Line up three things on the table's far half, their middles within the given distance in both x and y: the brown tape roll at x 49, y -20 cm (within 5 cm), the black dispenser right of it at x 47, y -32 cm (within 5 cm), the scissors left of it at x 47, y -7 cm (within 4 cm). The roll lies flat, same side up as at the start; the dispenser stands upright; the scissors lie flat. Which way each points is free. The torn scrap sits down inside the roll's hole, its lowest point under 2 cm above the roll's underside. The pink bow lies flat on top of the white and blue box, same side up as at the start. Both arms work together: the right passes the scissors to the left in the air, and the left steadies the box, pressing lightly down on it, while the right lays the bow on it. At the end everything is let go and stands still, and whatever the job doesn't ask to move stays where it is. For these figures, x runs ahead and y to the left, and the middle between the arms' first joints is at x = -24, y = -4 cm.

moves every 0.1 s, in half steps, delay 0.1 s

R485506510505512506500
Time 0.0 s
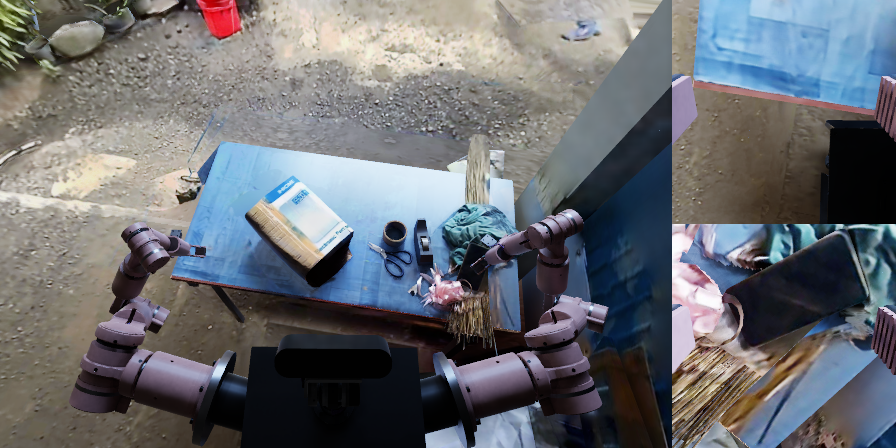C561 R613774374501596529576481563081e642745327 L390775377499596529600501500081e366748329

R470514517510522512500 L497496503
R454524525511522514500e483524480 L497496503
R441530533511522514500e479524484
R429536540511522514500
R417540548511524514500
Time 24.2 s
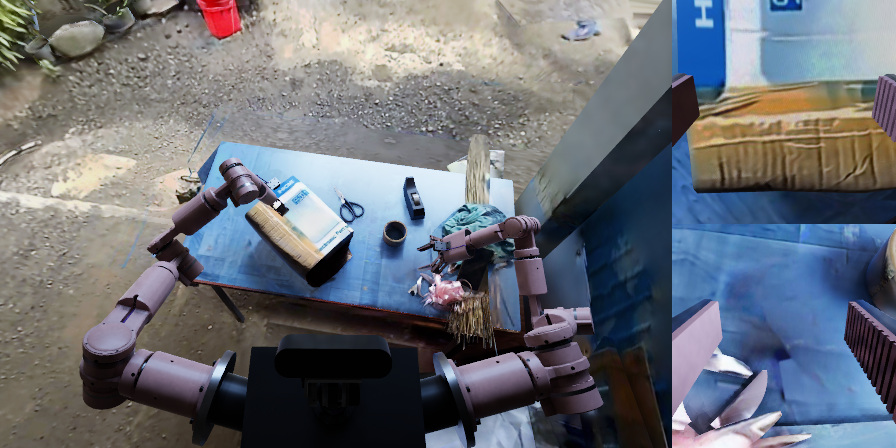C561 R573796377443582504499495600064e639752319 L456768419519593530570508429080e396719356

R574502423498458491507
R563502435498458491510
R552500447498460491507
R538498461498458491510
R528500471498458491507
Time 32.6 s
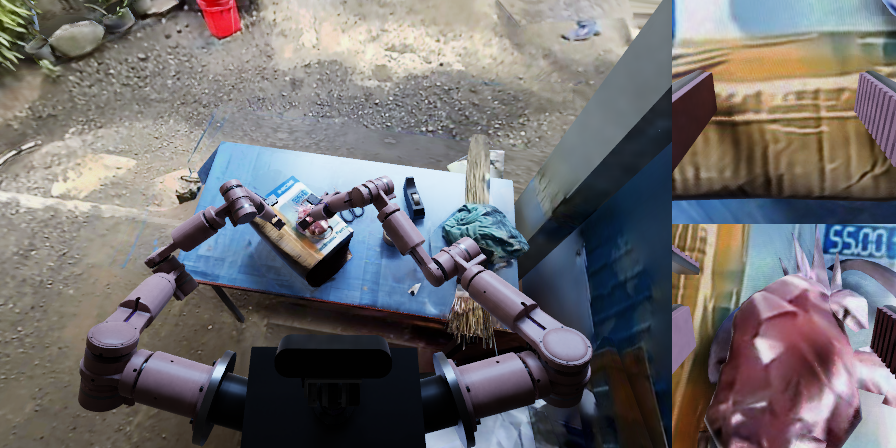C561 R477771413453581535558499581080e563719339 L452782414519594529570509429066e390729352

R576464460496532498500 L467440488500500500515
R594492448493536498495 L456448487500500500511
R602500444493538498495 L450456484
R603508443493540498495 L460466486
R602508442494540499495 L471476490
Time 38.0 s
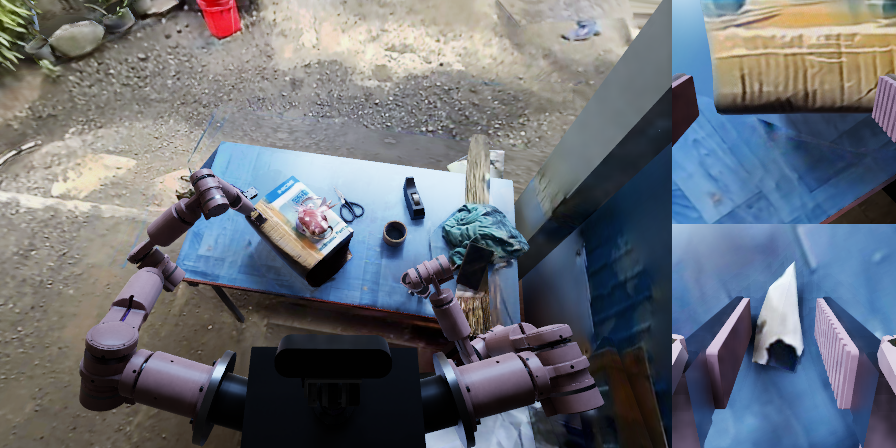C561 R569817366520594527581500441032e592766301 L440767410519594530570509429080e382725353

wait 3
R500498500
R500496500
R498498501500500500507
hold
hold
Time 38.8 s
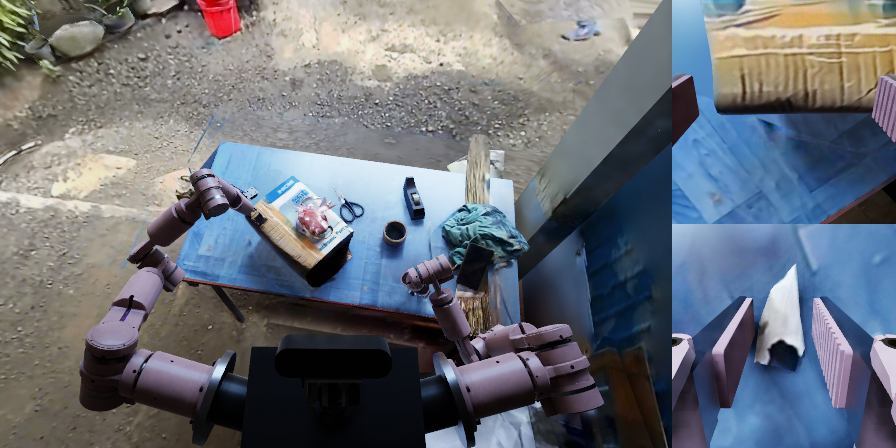C561 R569816366520594528581500441029e592766301 L440767410519594530570509429080e382725353

R502498499500500500507
hold
hold
R500500500500500500507
hold
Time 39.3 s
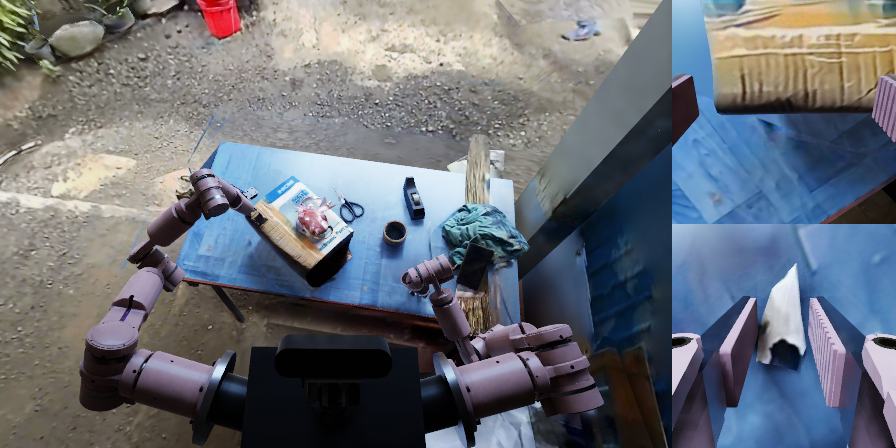C561 R569816366520594528581500441026e592766301 L440767410519594530570509429080e382725353

hold
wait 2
R500482500502496499500
R498464501503492500500
R496446511508482501500
R495434519512474498500
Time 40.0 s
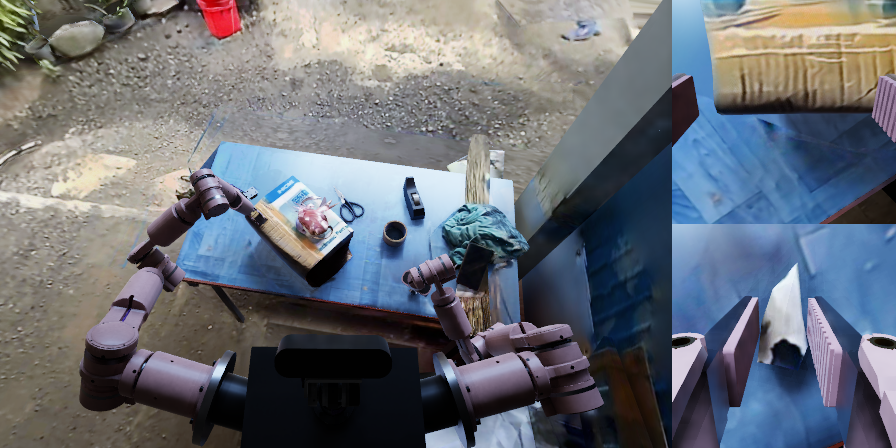C561 R568809366518593531585501447024e593765304 L440767410519594530570509429080e382725353

R487436550514470499500
R480444579514470499500
R478466599514472499500
R474486613514472499500
R472496614513470497500
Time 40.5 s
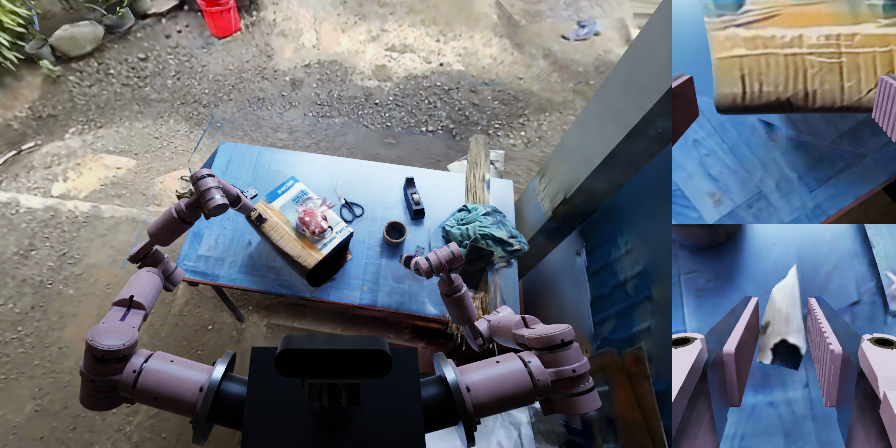C561 R563798384509588546596505471024e596762314 L440767410519594530570509429080e382725353

R472496614513470497500
R474496613513472497500
R472494614512472498500
R472494614512472498500
R473496615514472499500
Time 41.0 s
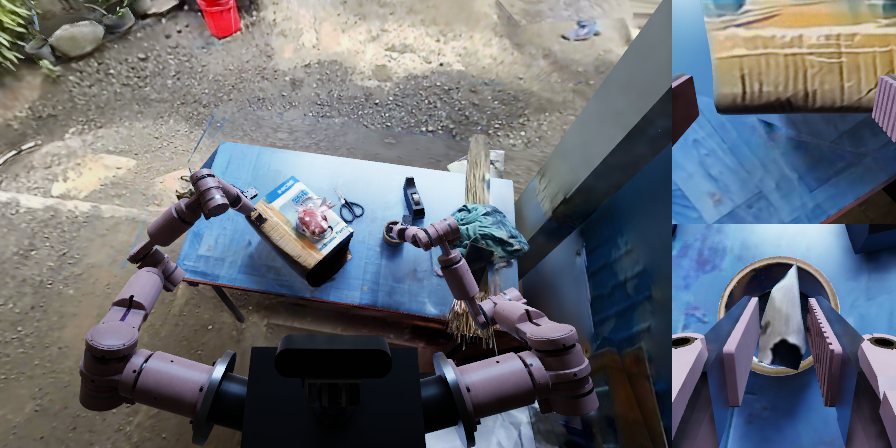C561 R554797415496582557600504500024e599755326 L440767410519594530570509429080e382725353

R472496614513472500500
R474496613512472498507
R476506606513472497500
R477520597512472498500
R484544565506484501500
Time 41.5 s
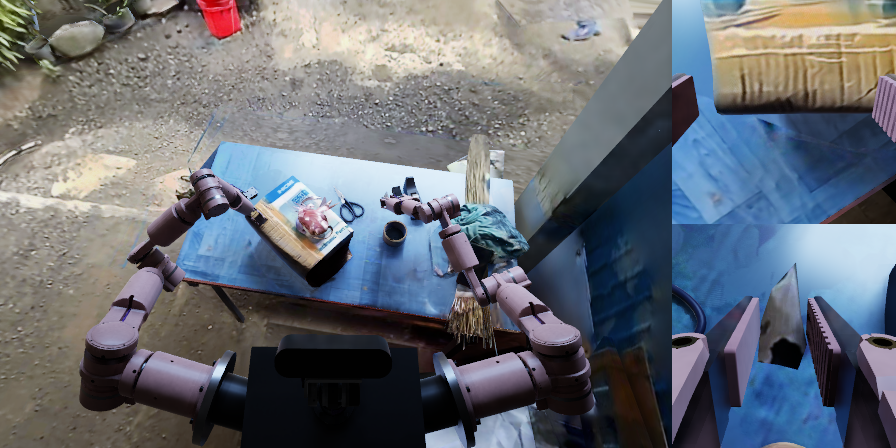C561 R546798445480574564596500529024e598745337 L440767410519594530570509429080e382725353

R492556540
R494556518
R494544505
R497534500
R499528498
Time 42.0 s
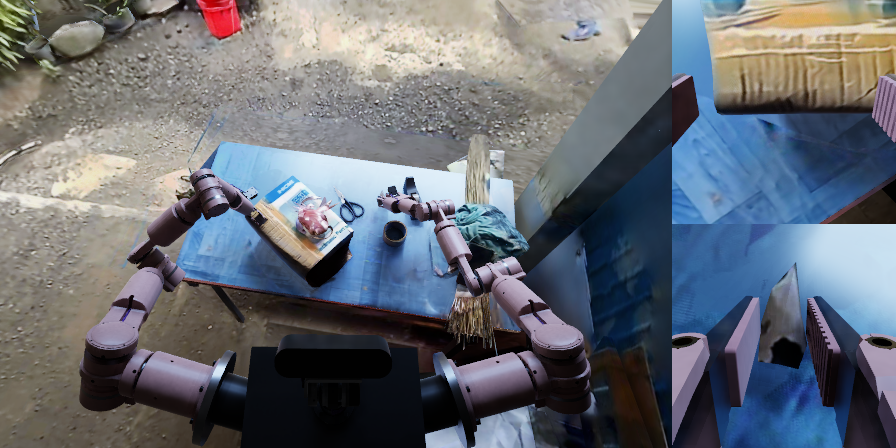C561 R545811453478573564594500533024e593739341 L440767410519594530570509429080e382725353

R500514500500498500515
R499504498500498500515
R500500500500500500510
hold
hold
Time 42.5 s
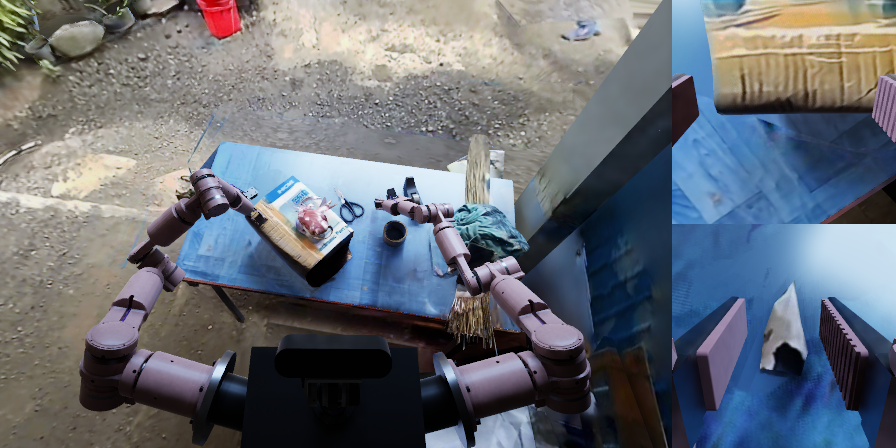C561 R545813453477573564594500534037e592739341 L440767410519594530570509429080e382725353

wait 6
R502480499
R502462496
R503438497
R503426495
R509426467
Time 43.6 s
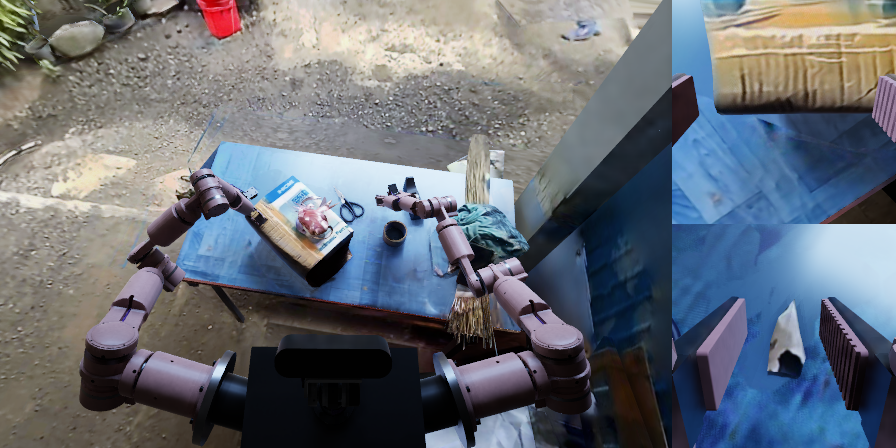C561 R545803452477574564594501533037e596741340 L440767410519594530570509429080e382725353

R513434437
R519470404
R521496384502498499500
R523512383499496498500
R520508390
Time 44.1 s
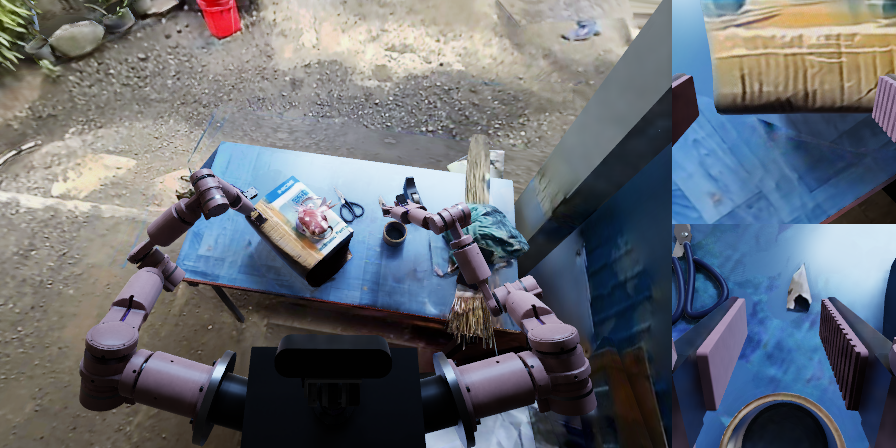C561 R549792430476573564594500534037e609752331 L440767410519594530570509429080e382725353

R517506408499498498500
R514506423
R511504444499496498500
R507504458
R503502479e502510483
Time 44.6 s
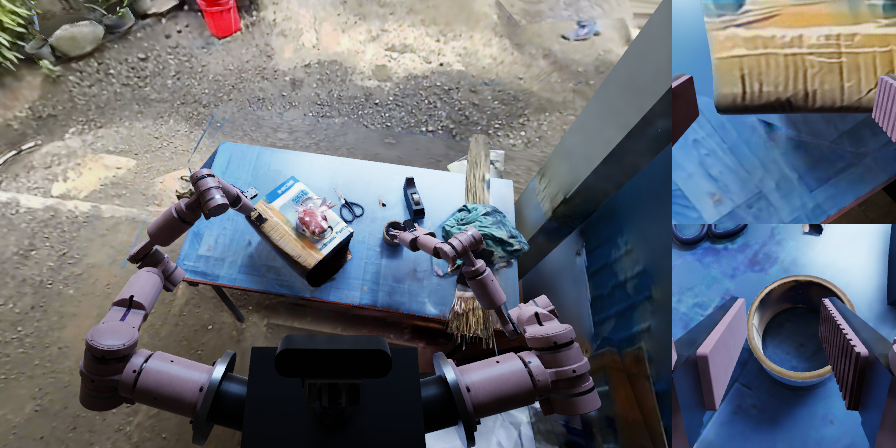C561 R552793409476574563593500536037e618758320 L440767410519594530570509429080e382725353

R501502494e494508489
hold
hold
hold
R491512508
R480524514
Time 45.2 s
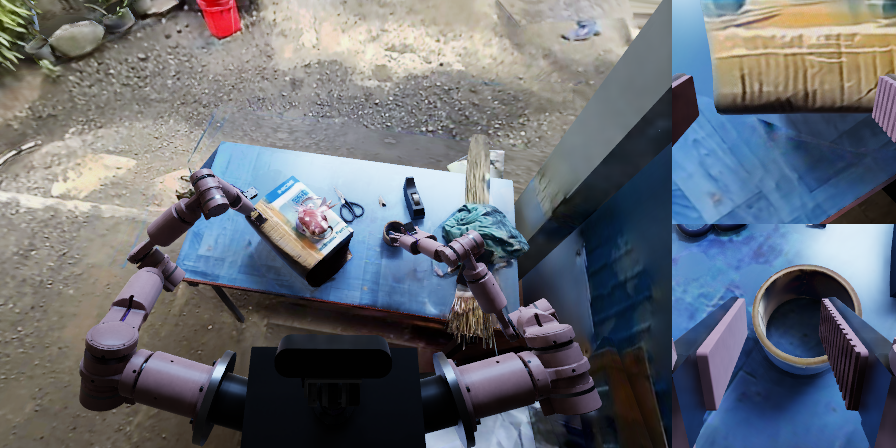C561 R552795408476574562593500536037e617760318 L440767410519594530570509429080e382725353

R468536518
R462544523
R471548519
R482548512
R491540508
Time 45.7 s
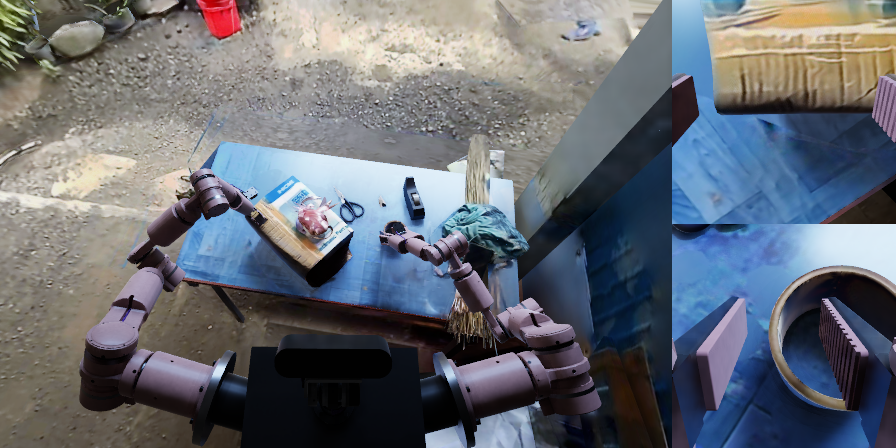C561 R545804413476574563593500536037e611760317 L440767410519594530570509429080e382725353

R495534504
R500518503500500500463
R500506500500500500463
R500500500500500500475
R500500500500500500492
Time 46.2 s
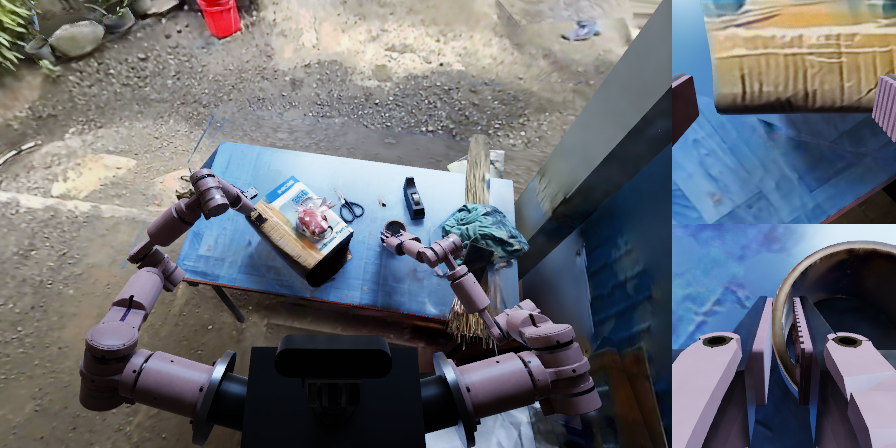C561 R544810415476574563593500537009e610761317 L440767410519594530570509429080e382725353

R500500500500500500492
R500500500500500500492
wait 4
R500482500
R500464500
R493458526
R488462551
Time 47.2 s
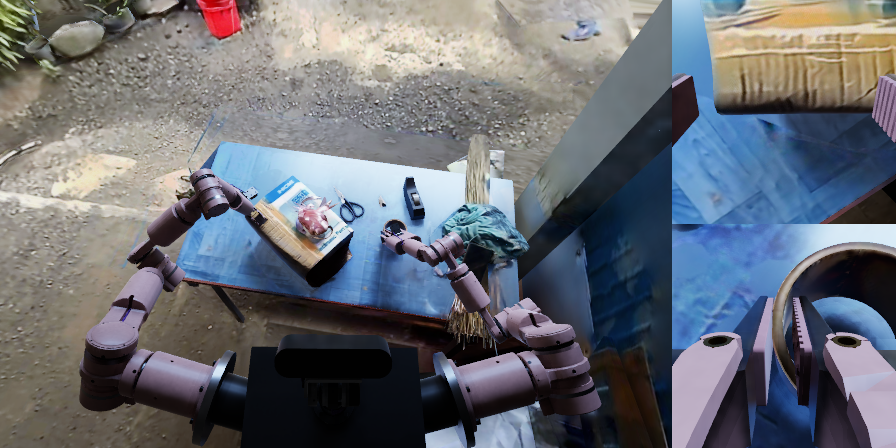C561 R544806415476574562593499537009e609760319 L440767410519594530570509429080e382725353

R482476579
R478490599
R474494604
R473494605
R476498590
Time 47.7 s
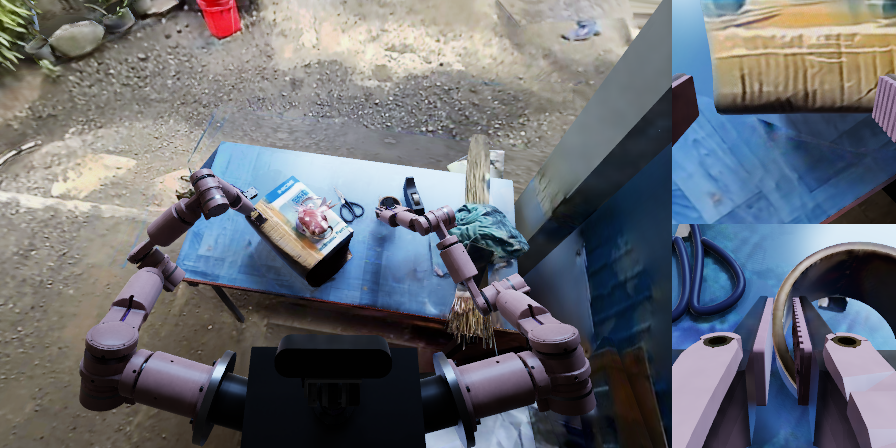C561 R540802438476574562593499537009e599749333 L440767410519594530570509429080e382725353

R479500575
R486516546
R491530520
R498534507
R498528501
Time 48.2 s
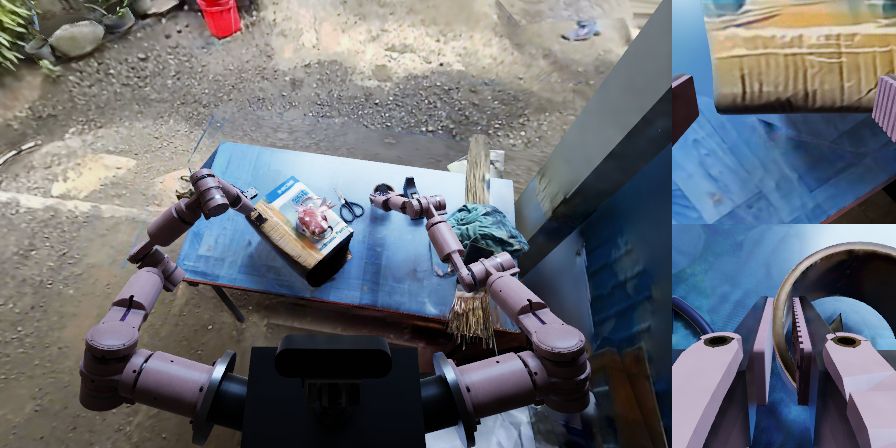C561 R536807452476574562593499537009e588736342 L440767410519594530570509429080e382725353

R498514501500500500518
R499504498500500500518
R499500498500500500515
hold
hold
